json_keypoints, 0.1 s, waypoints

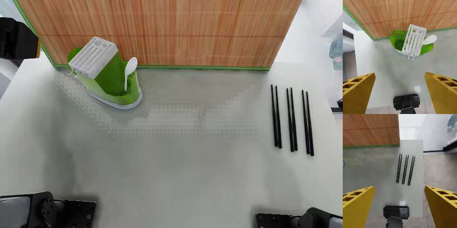R 276 -351 312, 45 2 -89, 0 -100 -3, 93. L 301 324 310, 45 -7 -89, -11 -99 2, 93. Camera 61 -4 543, 43 5 -90, 6 -100 -3
{"right": {"points": [222.7, -353.5, 419.6, 276.6, -294.3, 313.9, 276.3, -407.2, 310.8]}, "left": {"points": [246.3, 332.1, 417.0, 294.2, 267.9, 311.3, 307.1, 380.1, 309.3]}}

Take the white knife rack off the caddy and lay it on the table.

{"left": {"points": [298.4, 298.7, 384.6, 333.4, 227.7, 278.1, 367.8, 335.4, 277.7]}}
